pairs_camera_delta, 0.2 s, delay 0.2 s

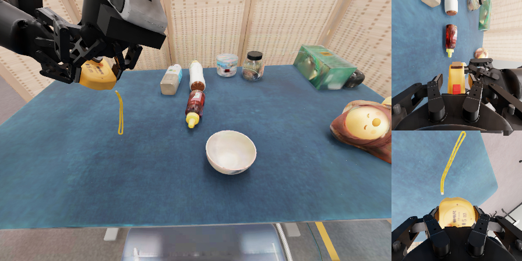R -207 -114 324, -57 58 58, -58 22 -78, 64. L -226 -135 336, 84 39 37, 54 -58 -61, 52. Camera 357, -3 -70 -72

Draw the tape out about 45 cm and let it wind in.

R: position x=-2 y=+0 z=+1 rotation rx=-0.9 ry=+1.3 rz=+0.2 grip=-40 | L: position x=+0 y=+1 z=-1 rotation rx=+0.0 ry=+0.1 rz=+0.1 grip=-1
